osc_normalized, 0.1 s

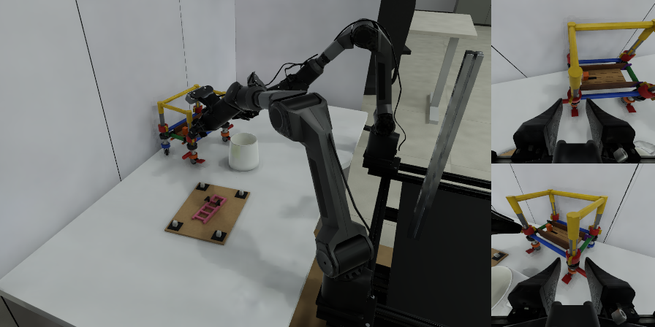R 460 -174 113, 82 39 -42, 43 -90 0, 41. L 490 15 126, 72 -16 -68, -21 -98 0, 41. Camera -31 842 643, 34 -77 -55, -91 -41 0

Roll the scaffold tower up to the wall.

[0.000, 0.000, 0.000, 0.000, 0.000, 0.000, 0.15, 0.000, 0.003, 0.000, 0.000, 0.000, 0.000, 0.16]
